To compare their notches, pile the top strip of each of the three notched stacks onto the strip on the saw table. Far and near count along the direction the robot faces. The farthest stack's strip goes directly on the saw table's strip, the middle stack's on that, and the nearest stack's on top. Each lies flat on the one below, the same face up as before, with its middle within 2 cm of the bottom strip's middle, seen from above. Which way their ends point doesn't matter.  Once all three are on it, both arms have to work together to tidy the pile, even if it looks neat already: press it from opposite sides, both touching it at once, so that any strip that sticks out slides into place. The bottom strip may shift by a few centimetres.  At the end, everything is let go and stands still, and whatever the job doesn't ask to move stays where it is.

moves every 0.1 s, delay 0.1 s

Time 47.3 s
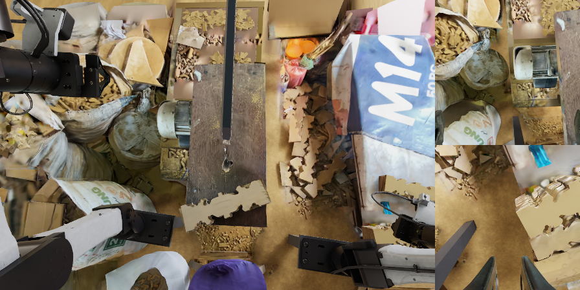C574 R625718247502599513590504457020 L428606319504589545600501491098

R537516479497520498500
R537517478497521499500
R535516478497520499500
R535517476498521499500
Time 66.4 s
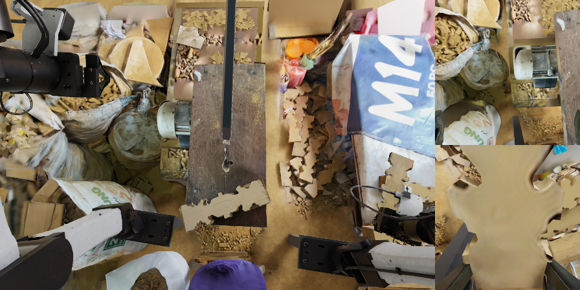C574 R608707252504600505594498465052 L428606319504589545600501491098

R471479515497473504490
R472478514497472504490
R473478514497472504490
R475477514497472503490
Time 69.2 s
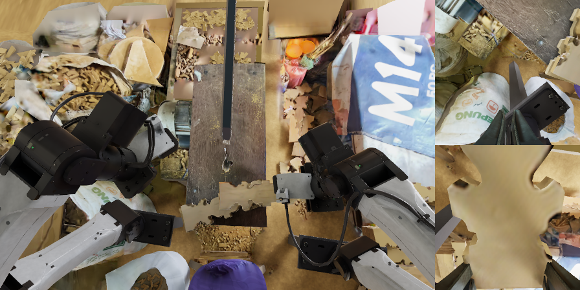C574 R542663270496600499491500600052 L455635278511599508563499422007

R461496500500491500490 L505522482497508505500
R459497502501491501490 L505525480497509506500
R456498504501490502490 L504529478497510506500
R458502507501491502490 L500532477498511507500
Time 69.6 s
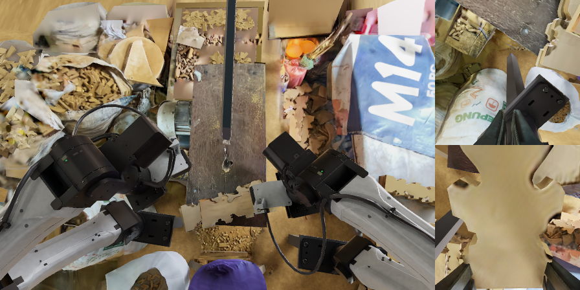C574 R531662268497600497476502597052 L457643271507600503551499414007

R463505509502493502490 L495530481499510506500
R471506509502495502490 L494524486499507505500
R476505510502496502490 L491520491500505503500
R480505510502497502490 L490516494500504502500
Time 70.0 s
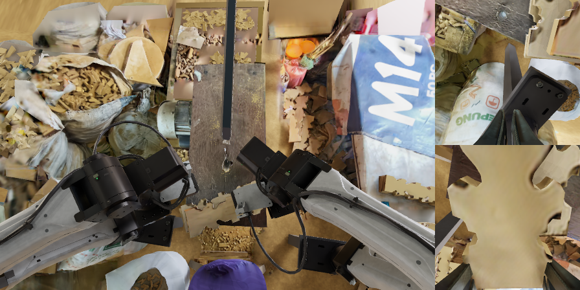C574 R521665268498600496467503594052 L457653264501600499538499408007

R483504510502498502490 L489514495500504502500
R485504508502498502490 L490511496500505502500
R486502508502498502490 L491509496500505503500
R488504508502498502490 L493507497500504502500
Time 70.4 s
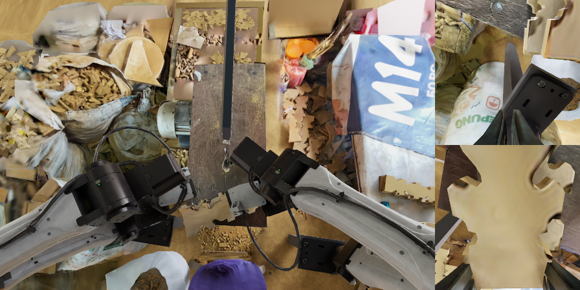C574 R519667269498600496466503594052 L455656263501600499536499407007

R489506508 L493505498500503502500
R490507507 L494504498500502502500
R492507506 L494503498500502503500
R494507505 L494503498500502503500
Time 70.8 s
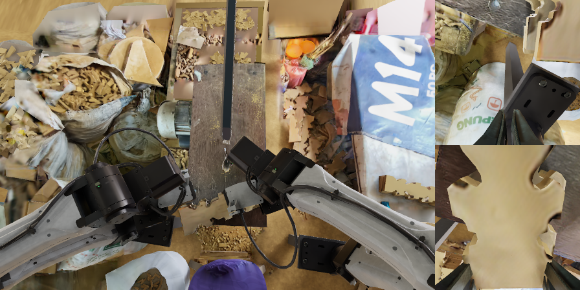C574 R517668270497600497466501594052 L455657263502600500535499406007

R496506503 L494503498500501503500
R497506502 L494503498
R498506501 L495502498
R498506501 L497501499
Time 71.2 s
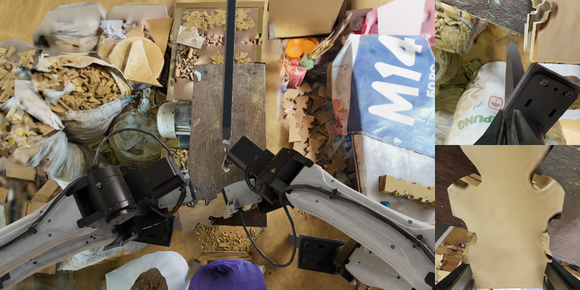C574 R516668271495600498465500594052 L454658262500600500534500406007

R498505501 L498500499
R499504501 L498500499
R499502501 L498500499
L498500499
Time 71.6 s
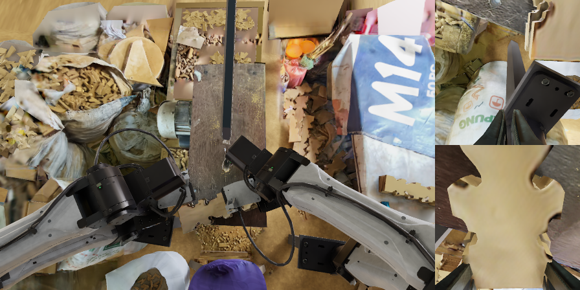C574 R516669271496600498465501594052 L454658263500600500534500406007

L498500499
hold
hold
hold
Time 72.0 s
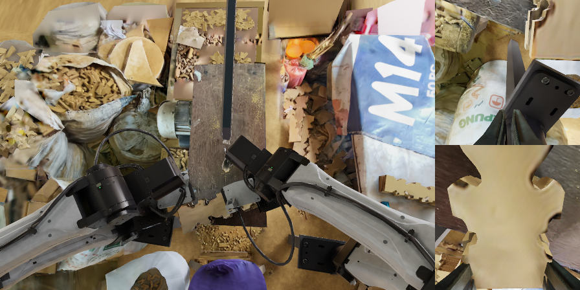C574 R516670271496600498465501594052 L454658262500600500534500406007

hold
hold
R500500500500500499534 L502505495
R500500500500500499534 L504511490
R511498504498501505526 L506515486
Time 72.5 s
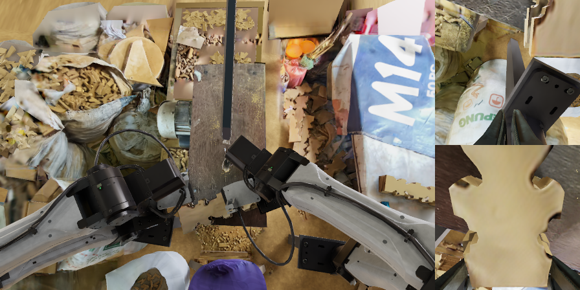C574 R516670271496600498464501593084 L453659260498600499531500405007

R523496508496502511500 L510516487500497498500
R534496511495502516460 L513516486501495497500
R534495511495500518460 L514515486501495496500
R521495506497497515460 L513511490501494496500
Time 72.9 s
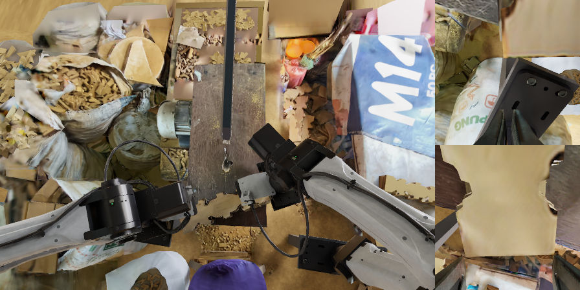C574 R526670275486599493470502595045 L454665255497600500527500404007

R509505501498495511462 L512511492501493496500
R503511498499495508472 L512511494500493496500
R502514498499496507491 L510511493500495497500
R500513501500498505500 L510511495500496497500
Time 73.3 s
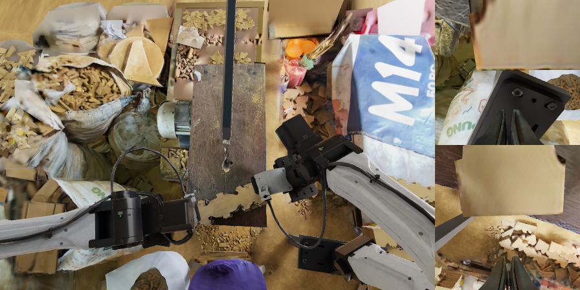C574 R529672274478597490467502594006 L455668252498600500530501405007

R497512501500499503500 L510510495500497498500
R496511500 L509509496500496498500
R497509500 L509507497500497498500
R497507499 L509507497500497497500
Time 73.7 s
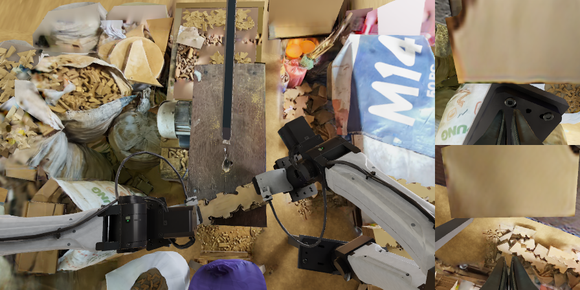C574 R529676275476597490466501594006 L456671251498600500531501405007

R496505498 L508508497500497497500
R495505496 L507509497499498498500
R496504496 L507506498499498498500
R498503496 L507503499
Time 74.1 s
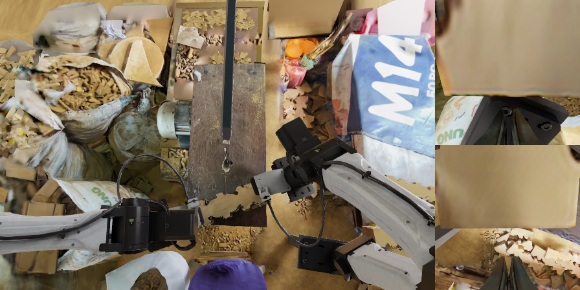C574 R528677275476597491465500594006 L457673250499600500531501405007

R500502497498502501500 L507501499500498498500
R500502497498503500500 L505501500
R500502496498502500500 L505501499
R501502496498502500500 L504501499
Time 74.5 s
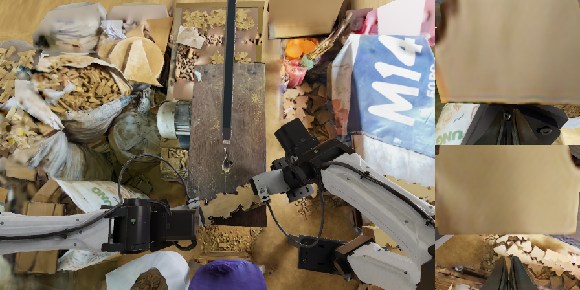C574 R527677275476597491465500594006 L457674250499600500532500405007

R501501497 L504501499
R500501498 L503500500
L501500500
hold
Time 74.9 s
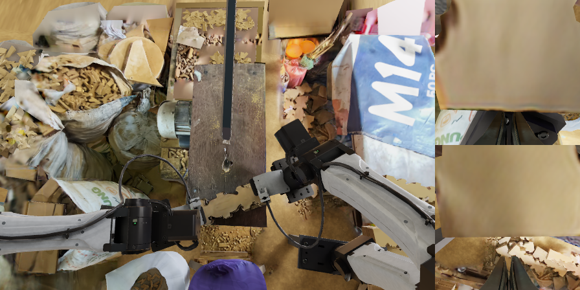C574 R527677275475596490466501594006 L458674250500600500533500406007

hold
hold
R495502498 L501500500500500499500
R491504496 L502500499
R488505496 L503500499500500498500
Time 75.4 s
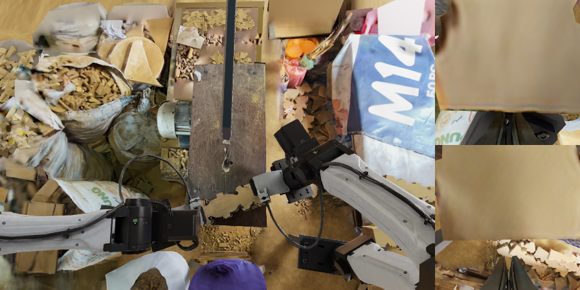C574 R526678274476596489466502594006 L458674250500600500533500406007

R490503498 L506501500502500494500
R491501500 L508501502503500490500
R493500500 L509501503504500489500
R493500500 L510501505505499488500
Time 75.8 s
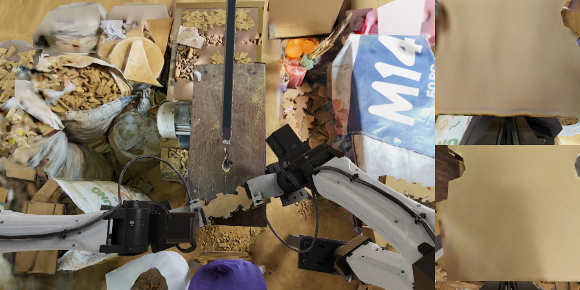C574 R524679272476596489465502594006 L459674250506600501533499406007

R494500500 L511502505506499489500
R495500500 L510503506505499491500
R496499501 L508501505504499493500
R497499502 L507500505503499495500
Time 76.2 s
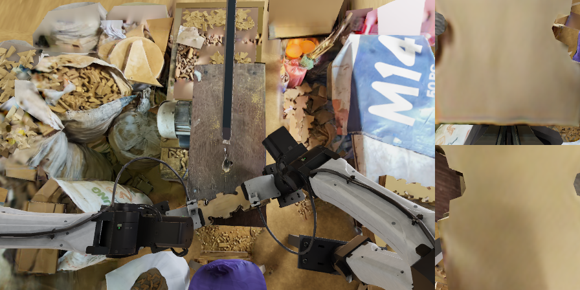C574 R522679272476596489466503594006 L461675250516599504533499405007

R497499502 L505499504502499497500
R498499503 L504499503
R498499503 L504499503
R498499503 L504499502
R498499503 L503499502
R498499503 L503499502
R498499502 L503499502
R498499502 L503499502
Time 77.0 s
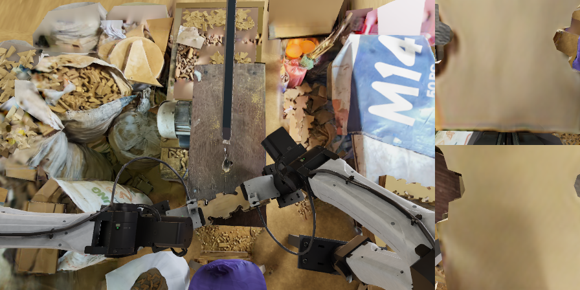C574 R522679272476596489467502594006 L462675251517598505533499406007

R498499502 L503499502
R498499502 L503499502
R498499501 L503499502
R498499501 L503499501
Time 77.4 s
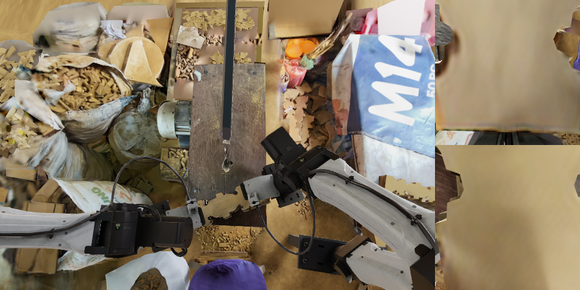C574 R522679272476597490466502594006 L462675251517598506533500406007

R498499501 L503499501
R498499501 L503499501
R498499500 L503499501
R498499500 L503499501
R498499500 L503499501
R498499500 L503499501
L503499500
L503499500
R505499502 L497497498498501506500
R511499504 L491494496495500513500
R518496506 L489488496494501515500
R522494506 L486483496493501515500
R525485505 L479474500492502512500
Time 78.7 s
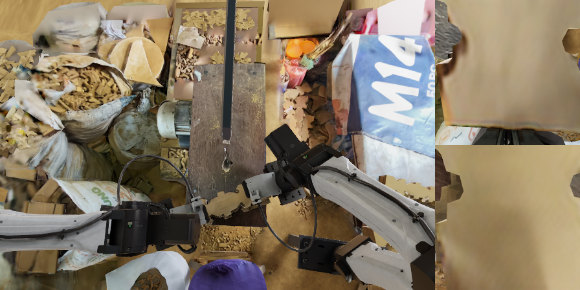C574 R524679274474596490466501594006 L464673253509599507536503407007

R527476503 L471469504492503511500
R526461501 L464460514492504511500
R526453498498499497500 L459454520492507511500
R522466492497499496500 L462467509491509511500
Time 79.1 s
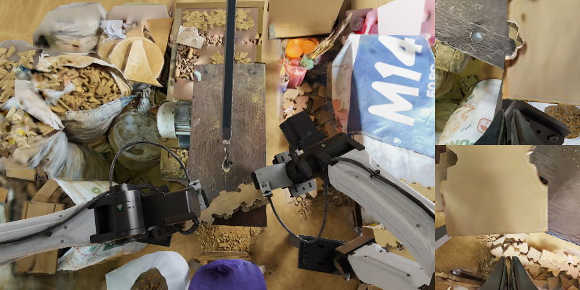C574 R527670279472596493466497594006 L462663261509599508542504409007

R520484486495500495500 L469484491490512511500
R518499482493500494500 L475498476488514510500
R516503485494501495500 L480501476488509508500
R514502490496501496500 L483500478489506507500
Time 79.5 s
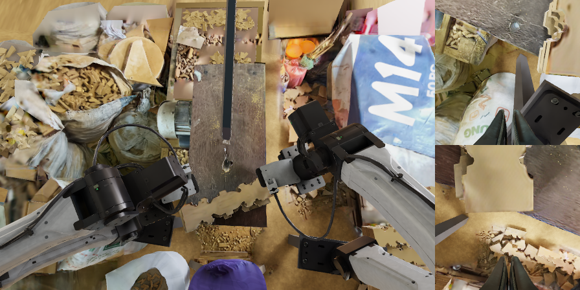C574 R529663278472596492465498594006 L457656267504599509537507407007

R513502492497501496500 L485500479490504506500
R511502493498501496500 L486500481491503505500
R508502494498501497500 L488500485492502504500
R507503496 L491499489494501503500
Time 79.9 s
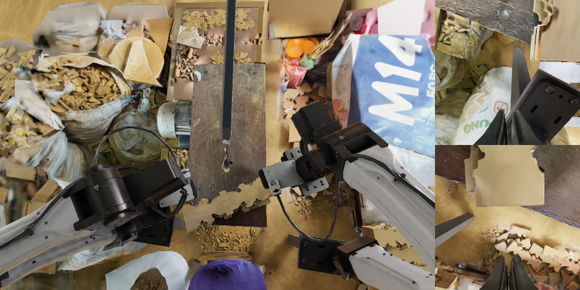C574 R531663277473596490466500594006 L456657264502600504534503406007

R505503498 L494499493497500503500
R503502499 L496499497
hold
hold
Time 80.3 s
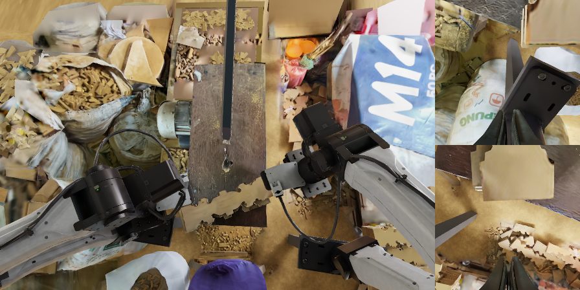C574 R533664276475596489466502594006 L453657261499600500532500405007

L501499502
L502500502
L501500502
L501500502
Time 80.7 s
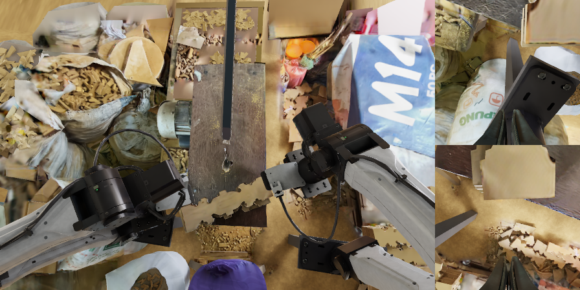C574 R533664276475596489466502594006 L453656261499600500532500405007

L501500502
L501500502
hold
hold
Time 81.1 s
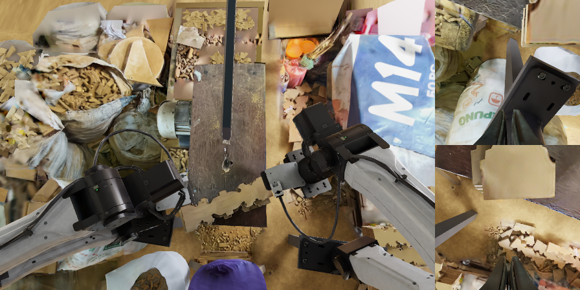C574 R533664276475596489466502594006 L453656261499600500533500406007

hold
hold
hold
hold
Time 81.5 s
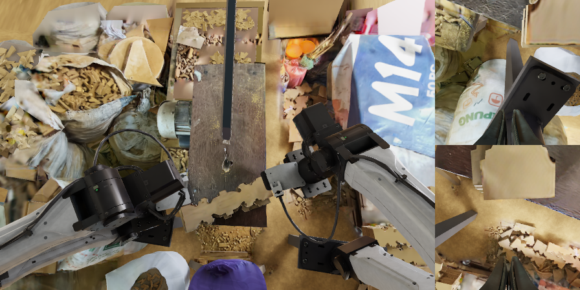C574 R533664276475596489466502594006 L453656261499600500533500406007

hold
hold
hold
hold
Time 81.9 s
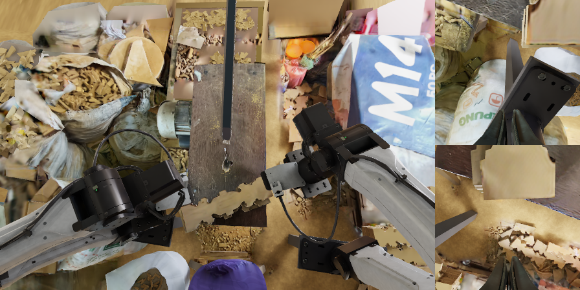C574 R533664276475596489466502594006 L454656261500600500533500406007

hold
hold
hold
hold
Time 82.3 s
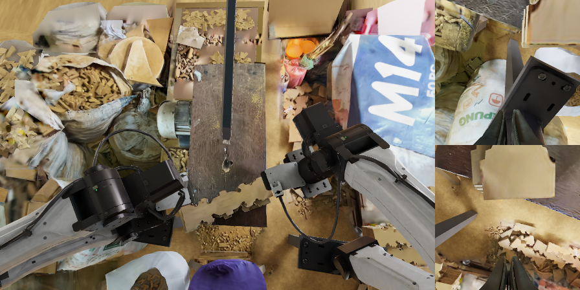C574 R533664276475596489466502594006 L453656261500600500533500406007

done
